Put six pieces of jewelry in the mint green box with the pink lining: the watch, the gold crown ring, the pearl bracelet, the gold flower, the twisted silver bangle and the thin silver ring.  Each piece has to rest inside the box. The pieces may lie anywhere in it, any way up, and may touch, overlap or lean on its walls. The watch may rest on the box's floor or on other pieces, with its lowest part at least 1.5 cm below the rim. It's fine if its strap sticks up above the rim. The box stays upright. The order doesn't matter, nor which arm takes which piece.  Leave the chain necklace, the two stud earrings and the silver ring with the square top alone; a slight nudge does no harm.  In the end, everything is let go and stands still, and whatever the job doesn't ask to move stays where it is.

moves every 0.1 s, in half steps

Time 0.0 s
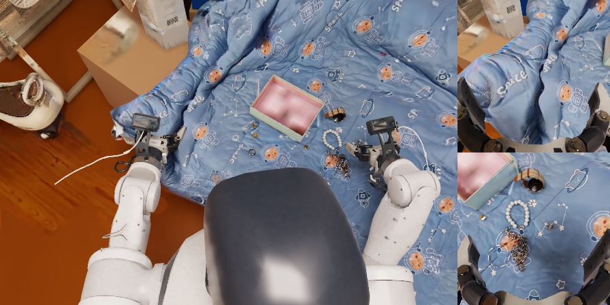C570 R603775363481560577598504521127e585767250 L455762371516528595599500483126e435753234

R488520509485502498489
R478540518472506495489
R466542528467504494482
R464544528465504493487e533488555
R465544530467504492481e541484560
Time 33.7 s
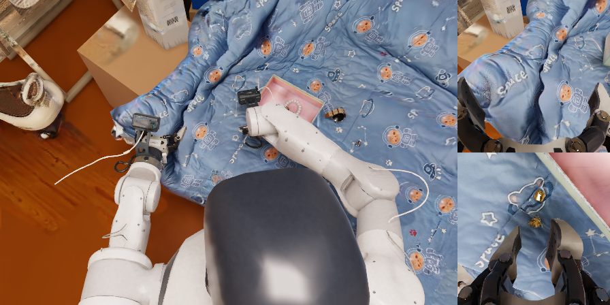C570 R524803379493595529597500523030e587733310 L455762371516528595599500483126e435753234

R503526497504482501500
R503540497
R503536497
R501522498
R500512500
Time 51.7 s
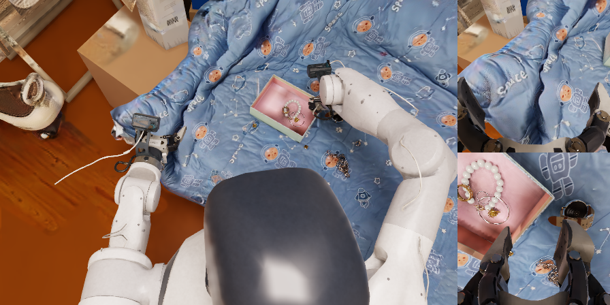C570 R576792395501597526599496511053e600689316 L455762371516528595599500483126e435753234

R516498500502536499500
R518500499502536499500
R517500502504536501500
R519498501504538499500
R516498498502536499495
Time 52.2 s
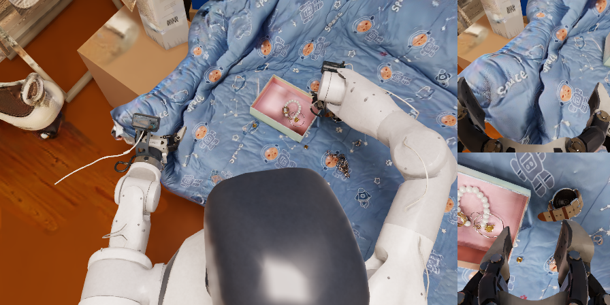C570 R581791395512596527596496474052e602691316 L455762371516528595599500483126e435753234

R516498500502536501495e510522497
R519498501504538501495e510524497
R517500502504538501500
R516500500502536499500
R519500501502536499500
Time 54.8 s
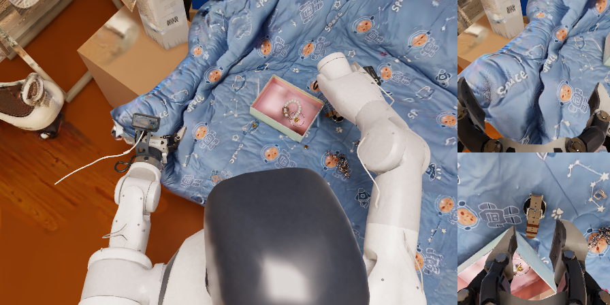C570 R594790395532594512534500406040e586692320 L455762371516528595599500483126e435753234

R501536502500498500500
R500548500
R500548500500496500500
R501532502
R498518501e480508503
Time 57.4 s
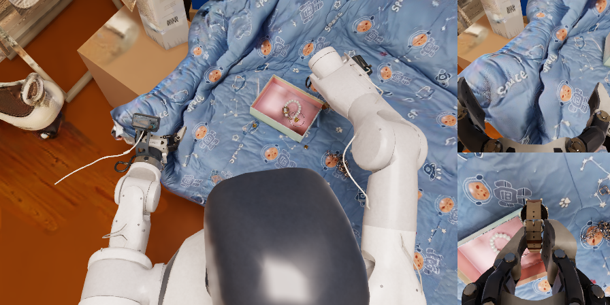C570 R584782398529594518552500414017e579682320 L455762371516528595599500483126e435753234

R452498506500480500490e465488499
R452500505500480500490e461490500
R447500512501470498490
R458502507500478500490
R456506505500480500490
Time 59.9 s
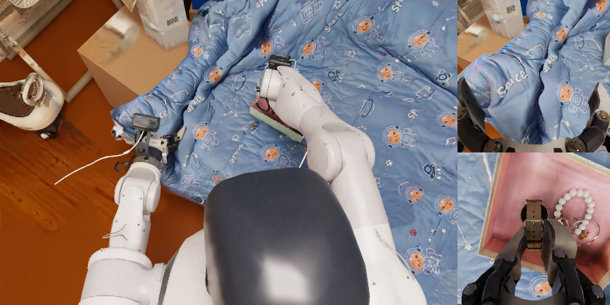C570 R541797404507594533598500479017e560696320 L455762371516528595599500483126e435753234

R498506501500498500514e511510501
R498506501500500500512e513508503
R497506497499502502509
R497504497
hold
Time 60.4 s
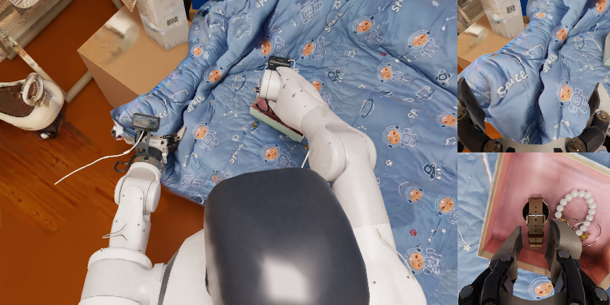C570 R541797405507594534598500479027e562696320 L455762371516528595599500483126e435753234

hold
R503484489
R505466478
R505450474
R505446472
R505446472
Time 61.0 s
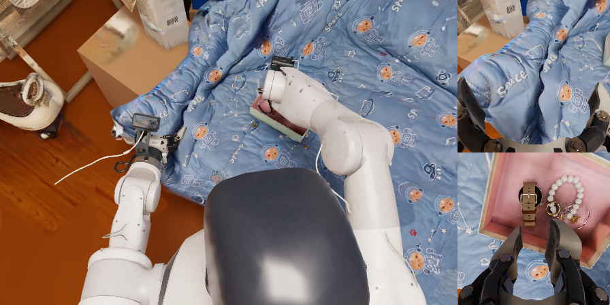C570 R542789399507594533598500479027e566683320 L455762371516528595599500483126e435753234

R505446472e537442490
R505448474e539448490
R499452473
R498470486
R499488496
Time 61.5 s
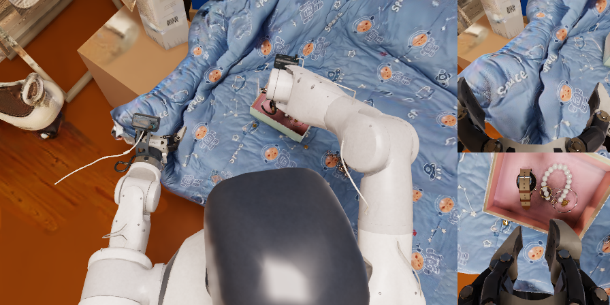C570 R543779394507594533598500479027e572673318 L455762371516528595599500483126e435753234

hold
hold
hold
hold
hold
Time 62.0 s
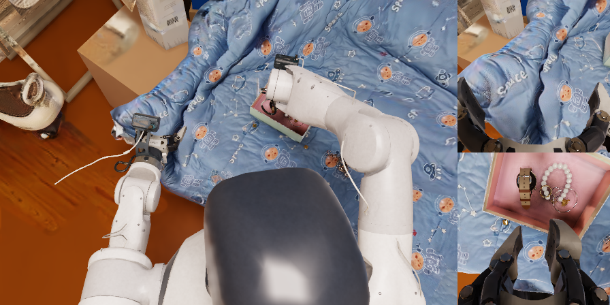C570 R543779393507594533598500479027e572672317 L455762371516528595599500483126e435753234

hold
hold
hold
hold
hold
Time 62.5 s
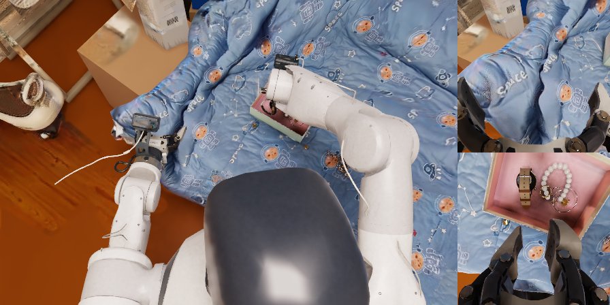C570 R543778393507594533598500479027e572672317 L455762371516528595599500483126e435753234

hold
hold
hold
hold
hold
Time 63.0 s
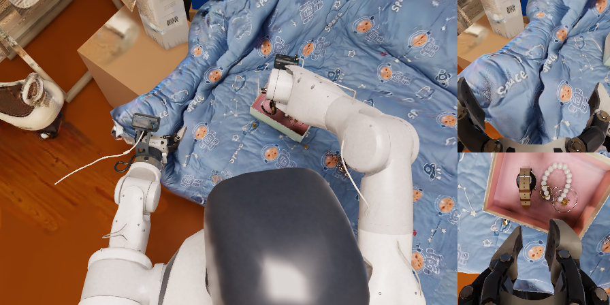C570 R543778393507594533598500479027e572672317 L455762371516528595599500483126e435753234

done
